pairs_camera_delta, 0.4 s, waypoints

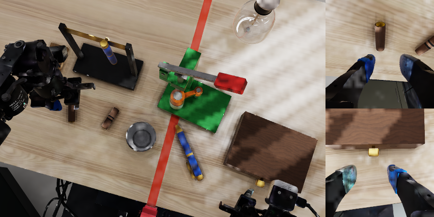R 203 181 720, 23 -34 91, 92 37 -9, 40. L -211 -5 782, 10 42 90, 99 -8 -8, 33. Camera 818, 0 -22 -98

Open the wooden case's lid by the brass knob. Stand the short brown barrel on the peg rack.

R: position x=-1 y=+1 z=+0 grip=-1 | L: position x=-1 y=+2 z=+6 rotation rx=-0.6 ry=-0.5 rz=+0.6 grip=-1
